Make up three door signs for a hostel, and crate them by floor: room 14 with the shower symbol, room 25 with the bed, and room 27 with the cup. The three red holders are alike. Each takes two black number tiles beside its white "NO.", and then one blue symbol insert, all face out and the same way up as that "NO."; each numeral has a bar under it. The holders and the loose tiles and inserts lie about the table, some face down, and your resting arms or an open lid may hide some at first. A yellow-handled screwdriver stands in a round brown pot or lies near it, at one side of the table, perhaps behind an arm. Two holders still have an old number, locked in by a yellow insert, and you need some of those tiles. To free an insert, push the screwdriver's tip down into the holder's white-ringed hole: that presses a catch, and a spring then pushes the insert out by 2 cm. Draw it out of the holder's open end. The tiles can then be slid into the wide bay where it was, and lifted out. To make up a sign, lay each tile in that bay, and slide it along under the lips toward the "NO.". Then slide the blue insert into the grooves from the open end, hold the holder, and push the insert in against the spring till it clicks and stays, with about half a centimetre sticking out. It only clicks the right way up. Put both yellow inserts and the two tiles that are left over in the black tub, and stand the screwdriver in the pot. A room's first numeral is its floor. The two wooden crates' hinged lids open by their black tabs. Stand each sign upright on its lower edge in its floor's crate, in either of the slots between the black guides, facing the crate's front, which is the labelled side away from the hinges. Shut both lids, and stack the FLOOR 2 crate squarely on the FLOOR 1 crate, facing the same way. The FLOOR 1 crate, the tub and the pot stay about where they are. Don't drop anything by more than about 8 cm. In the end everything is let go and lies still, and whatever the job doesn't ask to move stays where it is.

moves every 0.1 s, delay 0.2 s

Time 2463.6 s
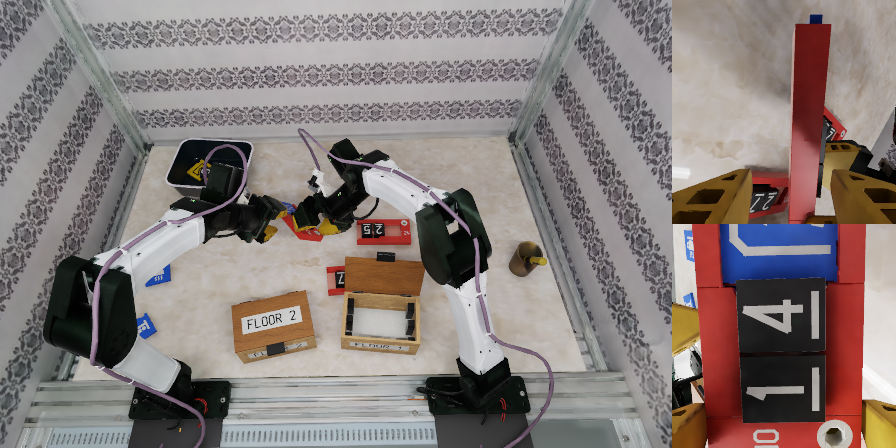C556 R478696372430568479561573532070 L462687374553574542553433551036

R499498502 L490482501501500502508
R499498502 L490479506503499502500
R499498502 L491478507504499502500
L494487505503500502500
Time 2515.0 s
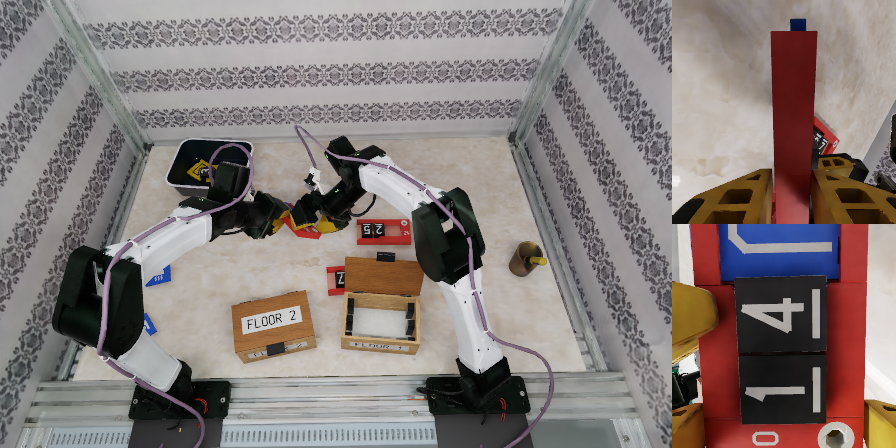C556 R477694372430567476559574532073 L466691380553572545551431551016

R503503499 L502497501
R503503498 L502496502
R503504498 L502496502
R512500496498499497500 L502496502
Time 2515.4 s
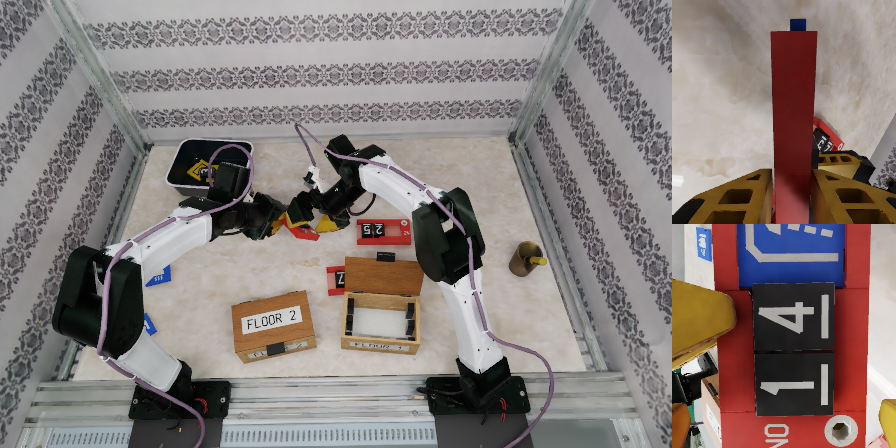C556 R476693373429566476558574533091 L465692380551574544552432552016

R522496495496499496500 L502496502
R528487497497499496500 L502496502
R531481501497500496500 L503496501
R528478502498500497500 L503496501
R521482498498500497500 L503497501
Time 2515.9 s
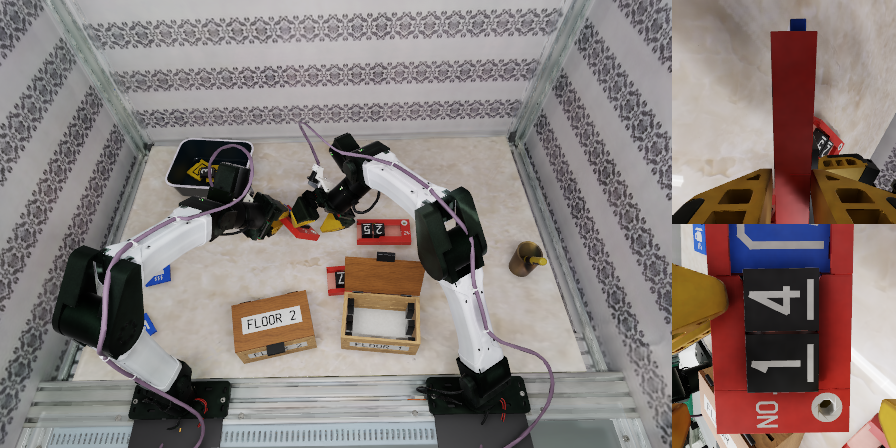C556 R480692374430567475559574533091 L465692380551574544552432552016

R516488497499500497500 L502497501
R513492498501501497500 L502497501
R511494500501501497500 L501498500
R507498499501501497500
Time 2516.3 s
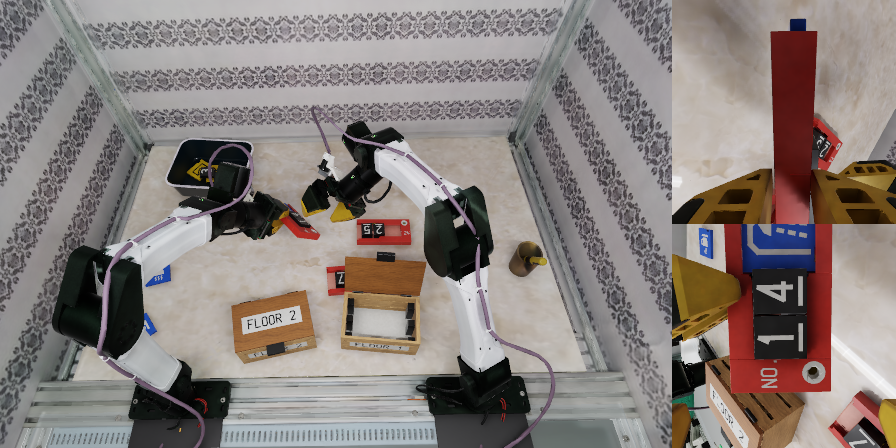C556 R485686376430567477559573534091 L465691380552573545551431552016

R503502497500501496500
R500505495499501496500
R499507495499501496500
R498509493499501496500
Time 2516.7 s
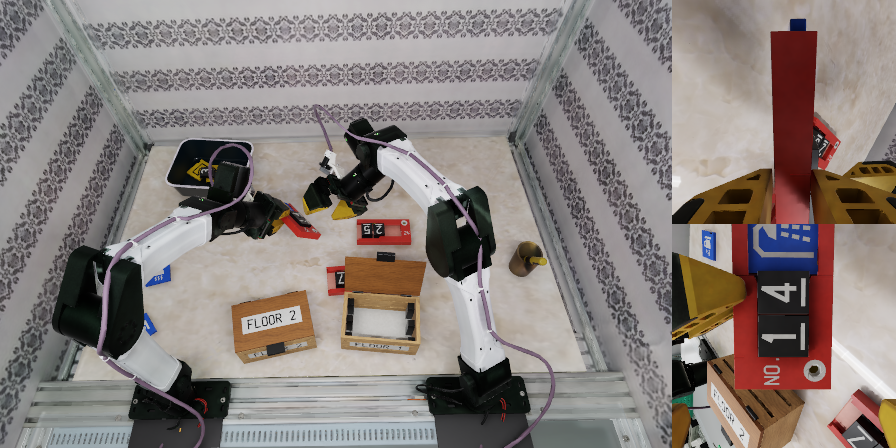C556 R486685376429567478558573535091 L466691380553572545551431551016

R497509493498501496500
R498509493498501496500
R499508495499501496500
R501508496499501496500
R501508496499501496500
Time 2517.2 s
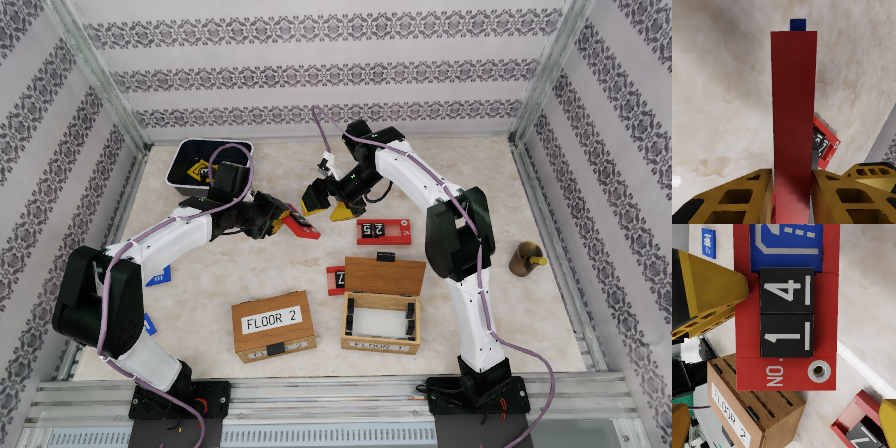C556 R485685376430567477559573535091 L466691380553572545551431551016

R501508496499501496500
R501507496499501497500
R501504498
hold
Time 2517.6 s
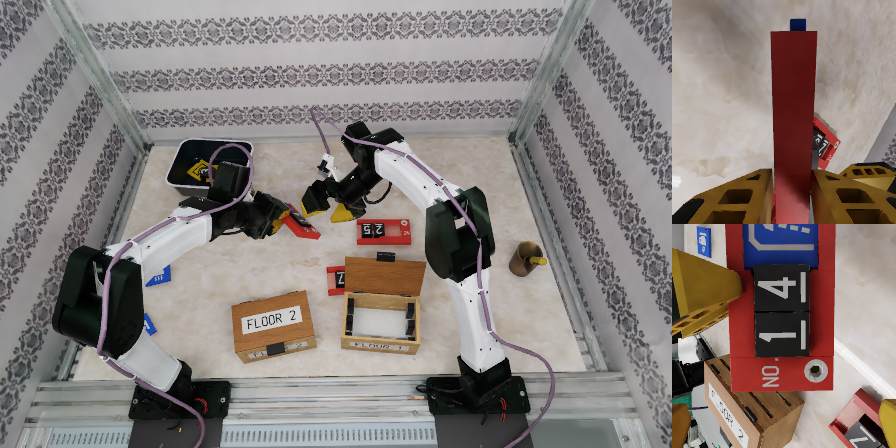C556 R485687375431569477560572534091 L466691380553572545551431551016

hold
hold
hold
hold
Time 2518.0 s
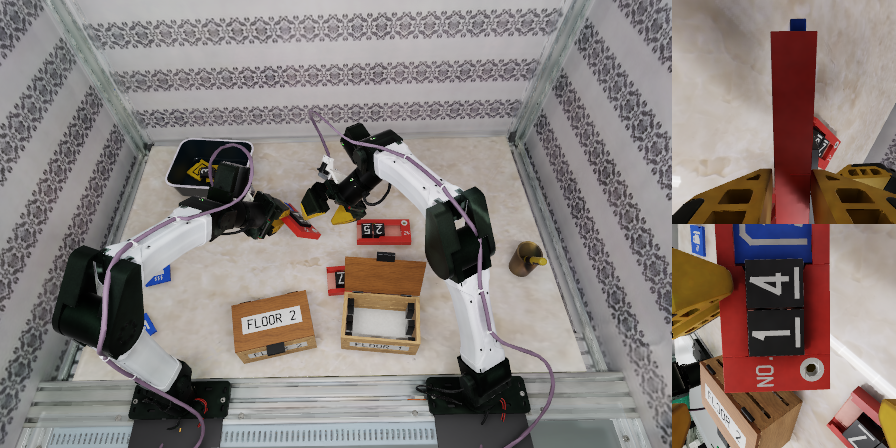C556 R485688375432569477561571534091 L466691380553572545551431551016

hold
R493503500499500501500
R486506501498500502500
R482509500497499502500
R481513499497499502500
R482515500496499502500
R484518502496499502500
R488519502495499501500
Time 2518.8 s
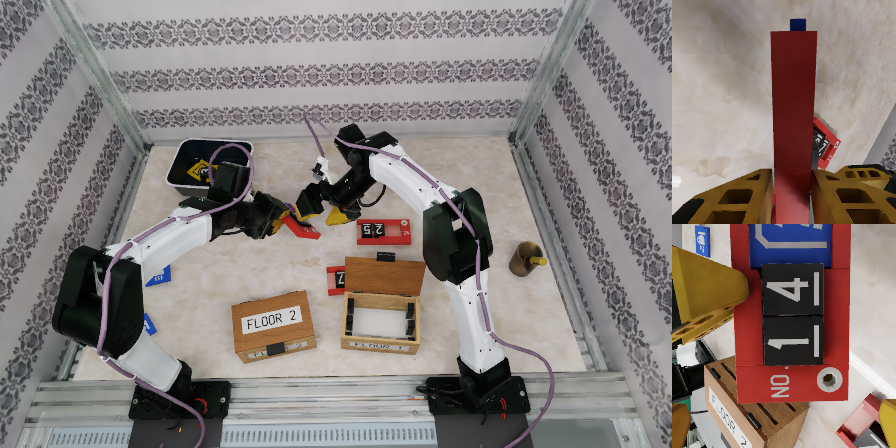C556 R481687374431569478560572535091 L466691380553572545551431551016

R489521501495499501500
R489523500495499501500
R489524498495499500500
R489527496494499500500
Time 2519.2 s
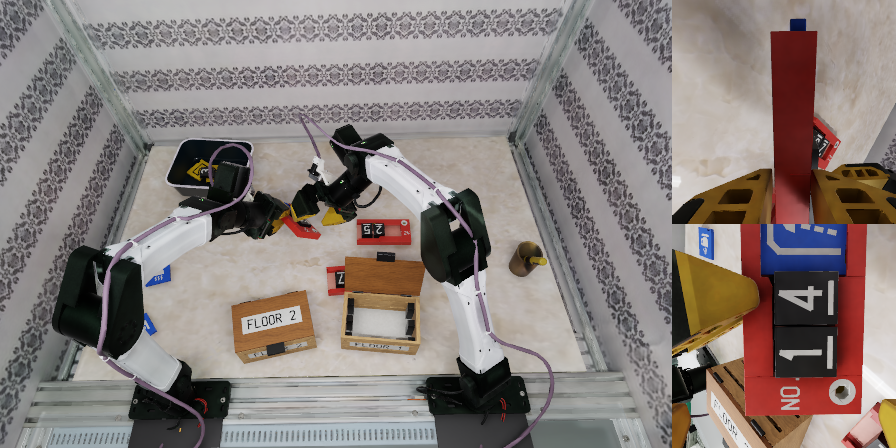C556 R479687374430568478560572536091 L466691380553572545551431551016

R492527496493499499500
R494524498493499499500
R495522500494499500500
R495522500494499500500
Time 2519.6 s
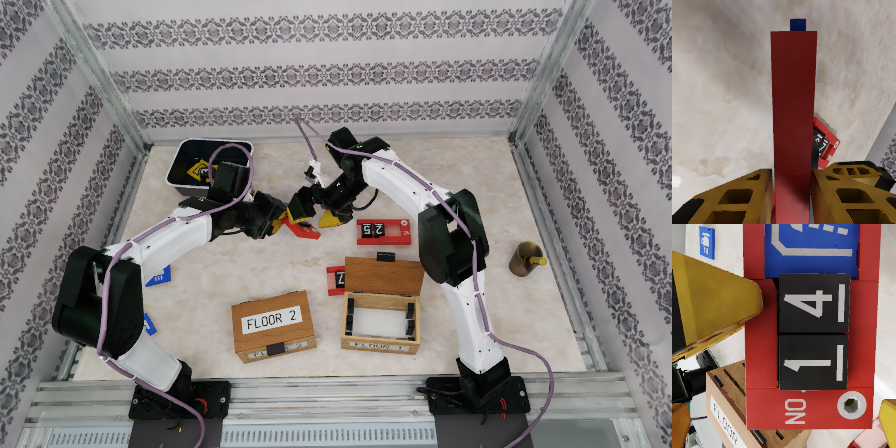C556 R478688373430568478559572536091 L466691380553572545551431551016

R496522500494499500500
R496522500494499499500
R496520500494499499500
R497512500496500500500
R497501500
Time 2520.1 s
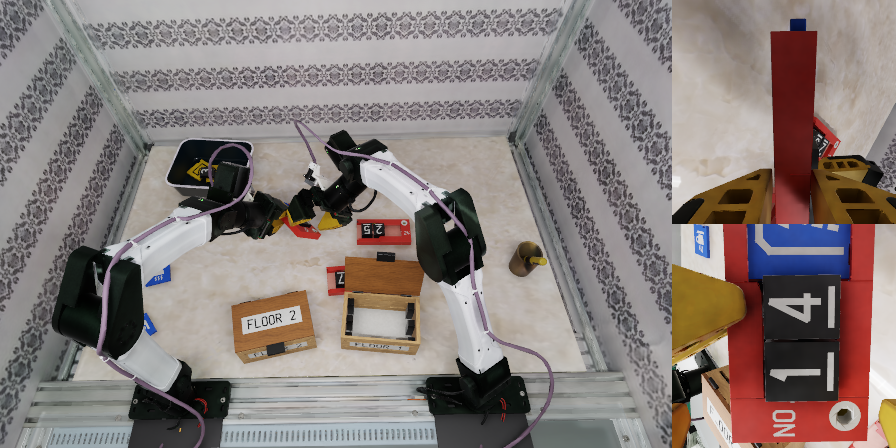C556 R478692373431568476560572534091 L466691380553572545551431551016

R498493500
R498493500
R499494501
R499494501
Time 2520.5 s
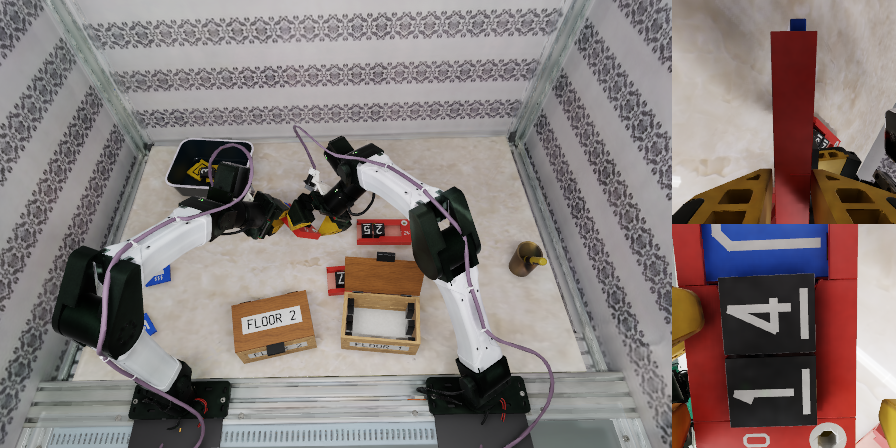C556 R477695372431568473560573531091 L466691380553572545551431551016

R499494501
R499495501
R500495501
R500496501
R500496501
R500496501501500501469
R500496500501500500469
R501497500501500500483
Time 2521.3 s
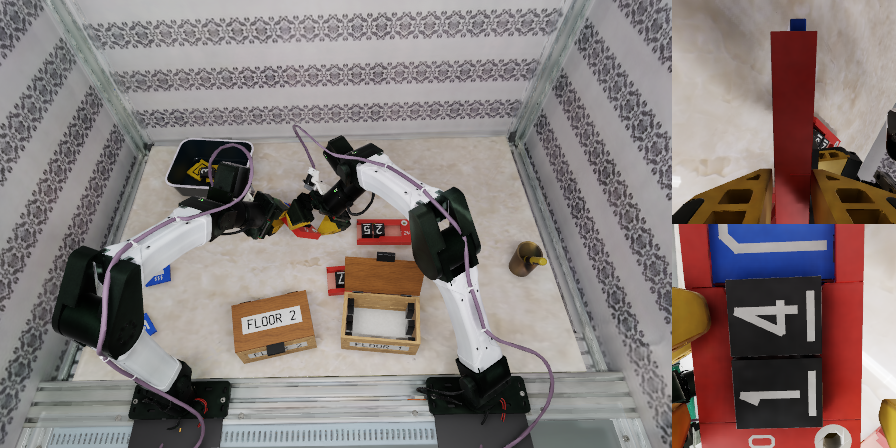C556 R477695373431567473560574531076 L466691380553572545551431551016

R501497500501500500490
R501497500501500500490
R501498500501500500490
R501498500
R501498500
R501498500 L500500500499500501522
R501498500 L500500500499500501522
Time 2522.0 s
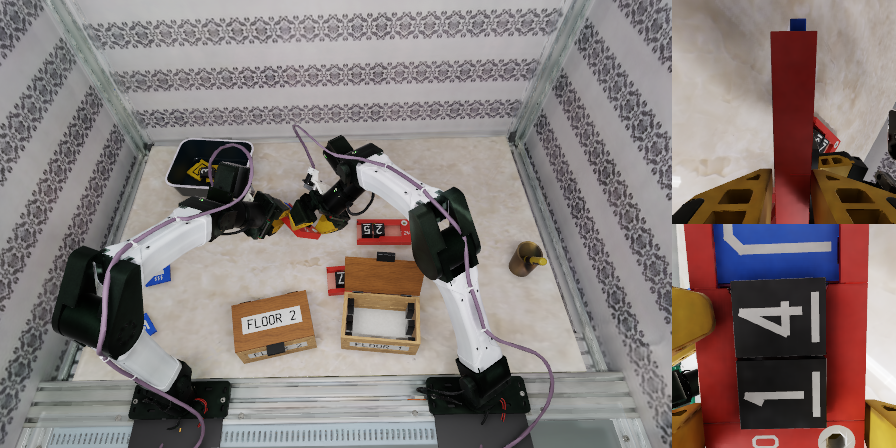C556 R476695372431567473559574531070 L466691380553572545551431551016

R501498500 L500500501499500501515
R501498500
R501498500
R501498500
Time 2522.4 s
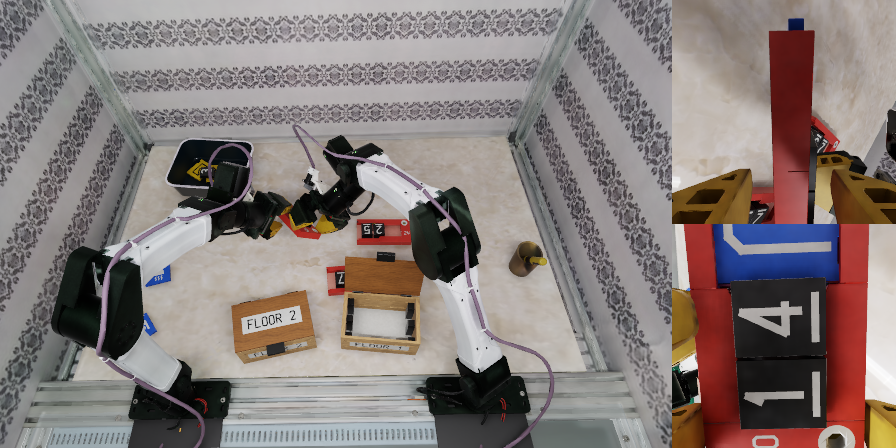C556 R477695373431567474560574532070 L466691380553572545551431551036

L493499493497500502500
L485498484494500503500
L478489477493500503500
L475479475494500502500
